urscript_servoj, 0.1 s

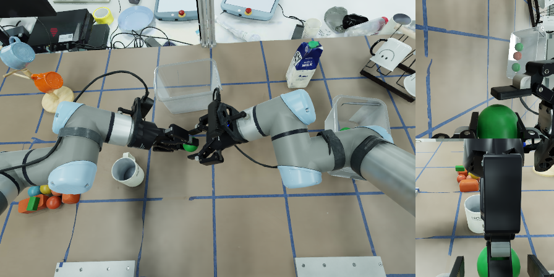R joints 100 -83 123 -144 -37 -74, 422 53 213, 0 82 -57, 100 0 1, 71. L joints -86 -89 -126 -60 35 7, 424 53 211, 0 -82 -57, 0 -57 82, 39. Camera 176 -21 795, 41 4 -91, -2 -100 -5
servoj([1.7422, -1.4460, 2.1405, -2.5151, -0.6417, -1.2941]) # right
rq_move(47) # right
servoj([-1.4975, -1.5569, -2.1993, -1.0551, 0.6124, 0.1282]) # left
rq_move(141) # left

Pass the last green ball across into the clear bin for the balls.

servoj([1.7469, -1.4395, 2.1356, -2.5213, -0.6441, -1.2875]) # right
rq_move(48) # right
servoj([-1.5015, -1.5591, -2.2034, -1.0429, 0.6102, 0.1212]) # left
rq_move(255) # left
